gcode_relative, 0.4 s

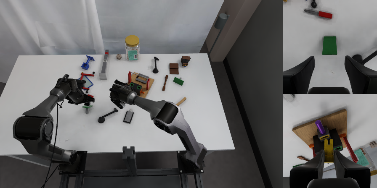R 367 14 111, 53 -21 -82, 63 74 22, 17. L 289 272 104, 10 -2 -100, -14 -99 0, 59. Camera -142 -38 951, 50 -1 -87, -1 -100 1

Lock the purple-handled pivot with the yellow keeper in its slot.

T1 G91 G1 X10.6 Y-0.3 Z-5.3 A-10.8 B-1.9 C9.4 S0.0
T2 G91 G1 X0.0 Y0.0 Z0.0 A0.0 B0.0 C0.0 S59.5
